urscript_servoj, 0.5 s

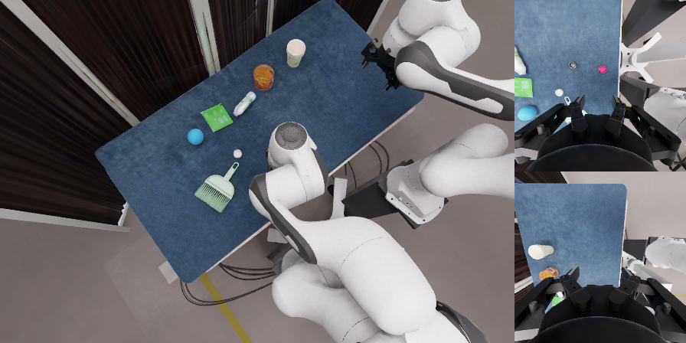R joints 0 -40 0 -153 0 113 44, 336 -251 316, 1 0 -100, -100 -2 -1, 85. L joints -10 -35 -13 -167 -10 132 33, 291 137 195, -1 0 -100, -100 3 1, 56. Camera 157 336 1144, 18 -15 -97, -60 -80 1
servoj([0.0079, -0.7053, -0.0013, -2.6654, -0.0074, 1.9755, 0.7681]) # right
rq_move(0) # right
servoj([-0.1700, -0.6046, -0.2220, -2.9163, -0.1751, 2.3012, 0.5713]) # left
rq_move(87) # left

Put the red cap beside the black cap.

servoj([-0.2308, -0.4631, -0.3103, -2.9420, -0.2351, 2.4747, 0.4799]) # left
